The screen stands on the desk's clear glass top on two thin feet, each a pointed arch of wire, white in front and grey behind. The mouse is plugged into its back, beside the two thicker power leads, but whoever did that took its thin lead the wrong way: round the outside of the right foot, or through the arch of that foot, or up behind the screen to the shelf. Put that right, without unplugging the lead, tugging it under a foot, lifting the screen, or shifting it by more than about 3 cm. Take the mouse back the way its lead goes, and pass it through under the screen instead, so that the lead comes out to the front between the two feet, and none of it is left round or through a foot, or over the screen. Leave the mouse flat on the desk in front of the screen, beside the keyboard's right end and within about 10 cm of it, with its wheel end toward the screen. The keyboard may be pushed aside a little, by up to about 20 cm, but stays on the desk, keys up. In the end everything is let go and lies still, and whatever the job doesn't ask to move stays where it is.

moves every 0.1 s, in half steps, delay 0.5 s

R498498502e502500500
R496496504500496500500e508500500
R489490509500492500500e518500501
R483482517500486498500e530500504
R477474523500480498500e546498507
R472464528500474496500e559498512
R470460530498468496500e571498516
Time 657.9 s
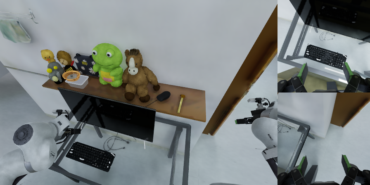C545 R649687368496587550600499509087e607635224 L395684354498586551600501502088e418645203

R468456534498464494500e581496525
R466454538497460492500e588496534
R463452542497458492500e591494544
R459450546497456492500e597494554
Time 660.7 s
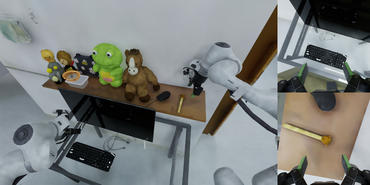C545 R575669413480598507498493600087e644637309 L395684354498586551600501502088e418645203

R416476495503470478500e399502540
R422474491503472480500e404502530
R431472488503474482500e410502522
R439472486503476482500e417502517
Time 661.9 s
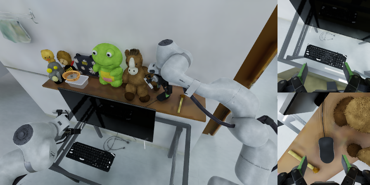C545 R533665410505600504454499589087e606637329 L395684354498586551600501502088e418645203

R512490505
R512490505
R512490505
R508492502
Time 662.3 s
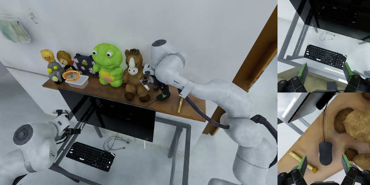C545 R527664407509600505450500586087e601637329 L395684354498586551600501502088e418645203

R504494500
R498496498
R496498498
hold
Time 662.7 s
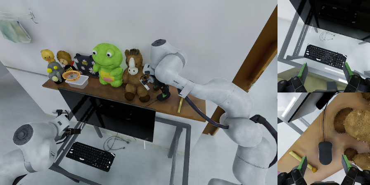C545 R528663408509599505449500586087e600637329 L395684354498586551600501502088e418645203

hold
hold
hold
hold
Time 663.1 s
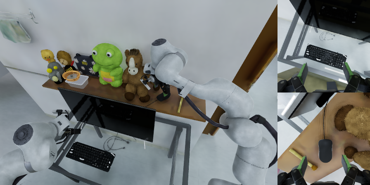C545 R529662408510599506449500586087e600637329 L395684354498586551600501502088e418645203

R508530504498500504484
R513556509496502506484
R515578513493502510486
R509574511495502510500
R502574504495502510500
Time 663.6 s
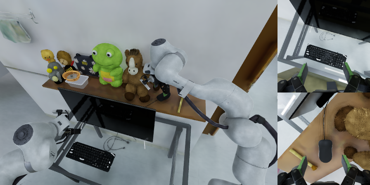C545 R528662408511599506448500586087e600637329 L395684354498586551600501502088e418645203

R496566496495502510500
R491560491498504508500
R491550489498504508500
R491546489498506508500
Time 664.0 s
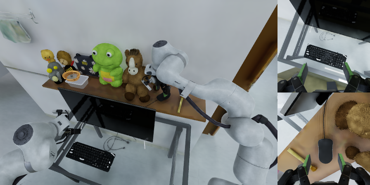C545 R531666410510599505448501586071e603638330 L395684354498586551600501502088e418645203

R491542489498506508500
R491542489498506508500
R491542489498506508500
R491542489498504508500
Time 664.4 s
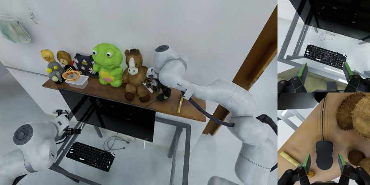C545 R533674411509599504447501585071e608639331 L395684354498586551600501502088e418645203

R491542491498504508500
R491538491498506508500
R491532491498506508500
R491526491498506508500
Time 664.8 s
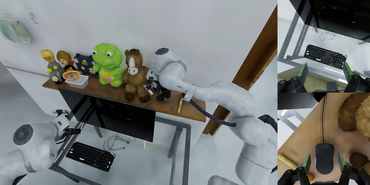C545 R533677411509599505447501585071e610639331 L395684354498586551600501502088e418645203

R491522491498506508500
R491522491498506508500
R491522491498506508500
R493520492496504506500
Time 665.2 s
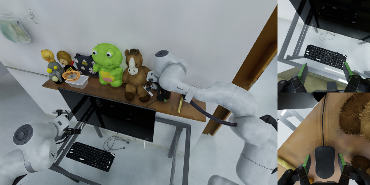C545 R533680411509599505447501585071e612640331 L395684354498586551600501502088e418645203

R497514492496502504500
R496508494
R496502494
R496498496
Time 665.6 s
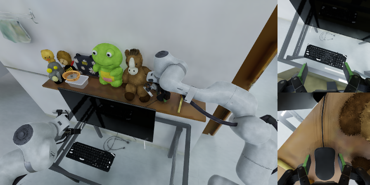C545 R532681411508600505448500585071e612640331 L395684354498586551600501502088e418645203

R498496498
hold
hold
hold
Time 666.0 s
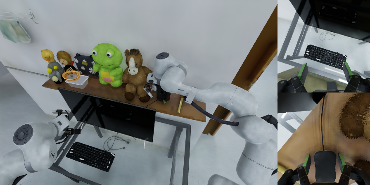C545 R532683411506600503449500586071e614641332 L395684354498586551600501502088e418645203

hold
hold
hold
hold
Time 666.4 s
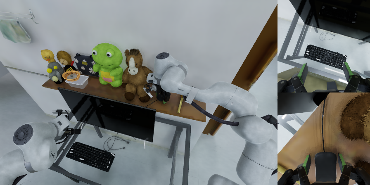C545 R531683410506600503449500586071e614641332 L395684354498586551600501502088e418645203

hold
R502496502
R502496502
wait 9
R502502498500500500460 L500500500500500500492
R502502498500500500460 L500500500500500500492
R502502500500500500460 L500500500500500500493
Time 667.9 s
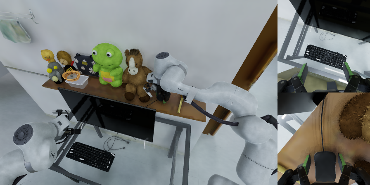C545 R531683410506600503449500586071e614641332 L395684354498586551600501502088e418645203

R502502500500500500460
R502502500500500500460
R500502500500500500460
R500502500500500500460
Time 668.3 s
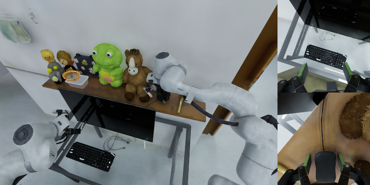C545 R531683410506600503450501586061e613640332 L395684354498586551600501502083e418645203

hold
hold
hold
hold
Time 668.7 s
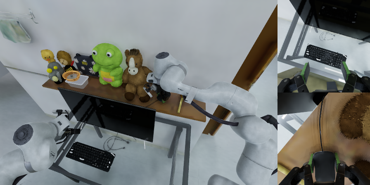C545 R531683410506600503450501586052e613640332 L395684354498586551600501502080e418645203

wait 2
R505474490
R507446480
R517442453500508504490
R522446429500514504490
R530458412500520504490
R529480428502518502490
R527494424502518500490
R525502419502520502490
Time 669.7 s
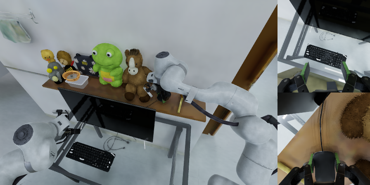C545 R532681409506600502450501586052e614640331 L395684354498586551600501502080e418645203

R524502409502524504490
R516502429504520504490
R513508427504520506490
R505514420501522510490
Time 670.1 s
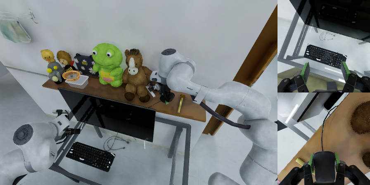C545 R535673398504600500455501589052e620636325 L395684354498586551600501502080e418645203

R504518408501526512490
R501514426501520512490
R497522424501520514490 L518516497494508496500
R491528421501522514490 L535530492489514489500
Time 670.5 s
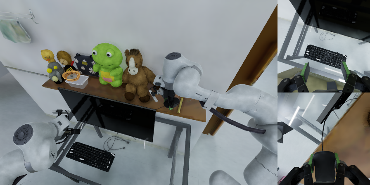C545 R539672387505600500463502593052e627634319 L395684354498586551600501502080e418645203

R486536409499526516490 L551544489483522485500
R487530425499520514490 L547536493487520485500
R485536427501520516490 L552538495485522483500
R481542427501522516490 L557540494483522481500
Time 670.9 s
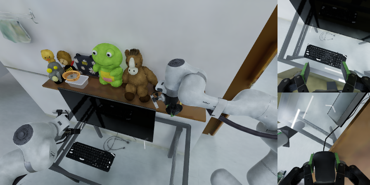C545 R541674375505600500472502596052e634633313 L395684354498586551600501502080e417645203

R477550418501526518490 L563546490481526479500
R480540433499520516490 L551536493485520483500
R480546437499520518490 L551538493485522483500
R478552438497522522490 L555540491483524481500
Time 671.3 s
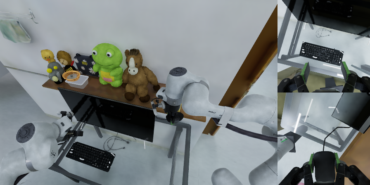C545 R540678366503600499481502598052e639634311 L399689352504589546600497496080e414644204

R474564434495524524490 L561544488481526479500
R479550445497520522490 L549534493485520483500
R479556451495520524490 L551534493485520483500
R475560456494520528490 L555536489485522481500
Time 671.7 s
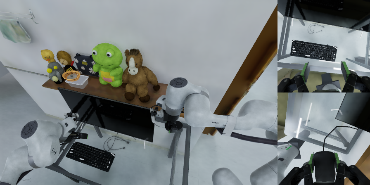C545 R537685356500600499491501600052e643636309 L406695351515591538599489487080e409642206

R471572458492522532490 L561540488481526479500
R478558467492518528490 L551532489485520481500
R478562471492518528490 L553532489485520481500
R475564476494518530490 L557532488485522479500
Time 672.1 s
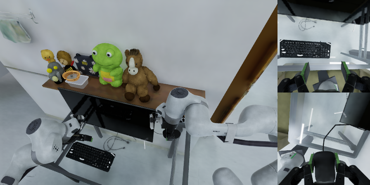C545 R533695349494600497501503600052e648639308 L414702349525592528596480478080e403638211

R469576480494520534490 L563534484483524477500
R477560483496516528490 L551528487485520481500
R475560478496516530490 L553528487485520479500
R471560478496518532490 L557526486485520477500
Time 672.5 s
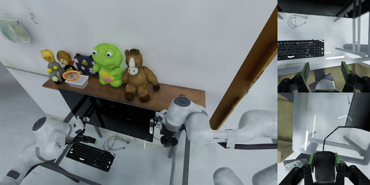C545 R530705344485599494509508599052e653642307 L421708348535592519591471471080e399635216

R467570478494520534490 L563528482484522475500
R475554478494516528490 L551520487487518479500
R473554476492518532490 L557522484485518477500
R467554476492520536490 L565524478486520471500
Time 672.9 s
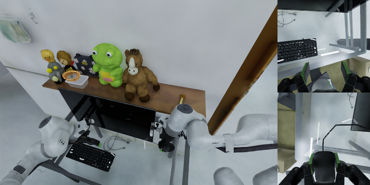C545 R527717342474596491516514598052e656645308 L428713345543590509585462465080e395631222

R467550478492520534490 L565522478486520471500
R470552474488520535490 L572526472484522469500
R467548476486522537490 L580528469482524467500
R469534482488520531490 L568524472484522471500
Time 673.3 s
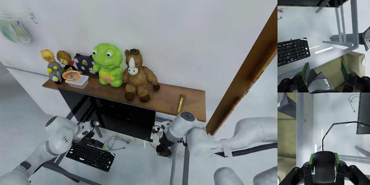C545 R523729340463592489522520595052e658648309 L435717343552585498578452460080e392628228

R467528482486518531490e502530532 L572526472484520469500
R465520484484518533490e498532540 L576524473484520465500
R467512484486516529490 L565518478488518469500
R469504484484516531490 L569522478488516467500
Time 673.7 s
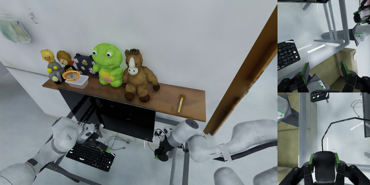C545 R520738338448585488527529592052e660651311 L445721339562577487567439457080e389625237

R469496484482516533490 L575522481488514463500e547476607
R473490484484514531490e514554531 L567518484490512465500e550480599
R471488482482516535490 L571524486490510463500
R465480480478516539490 L575526489490508461500
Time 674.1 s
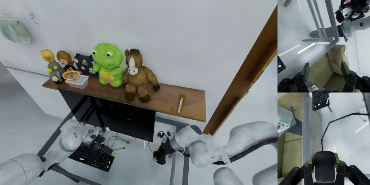C545 R517745337435575487531541586052e660655315 L455725333572565475552426456080e389622248

R465476478480514537490e522584535 L564522494492506467500
R463474476477512541490 L566530494492502465500
R461470480475514545490 L574534497494500462500
R463470486479514541490e520602535 L562530500496498466500
